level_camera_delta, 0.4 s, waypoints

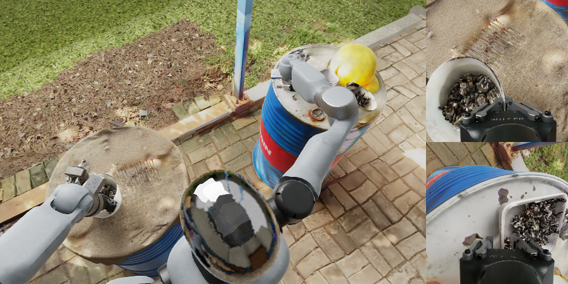R 416 1099 957, 33 85 40, 10 -45 89, 31. L -359 1012 327, 7 95 31, 89 8 -44, 4. Camera 1117, 0 87 50, 100 0 0

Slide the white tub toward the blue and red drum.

R500501500499500500501 L575520535503479496496
